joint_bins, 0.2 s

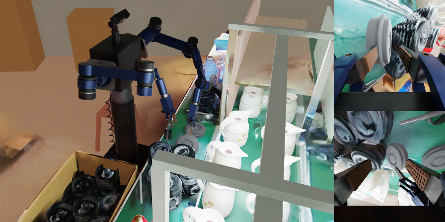R joints 1 85 -100 -113 -92 106, 361 -91 210, 40 -17 -90, -7 97 -22, 68. L joints 19 73 -63 56 -31 148, 445 -47 129, 2 -65 -76, 2 -76 65, 42. Torso joints 118. Base. Camera 823 -1441 1283, -29 77 -56, 94 35 0

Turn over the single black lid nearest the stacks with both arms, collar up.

128 128 128 128 128 128 237 123 133 131 126 128 125 124 128 128 128 128
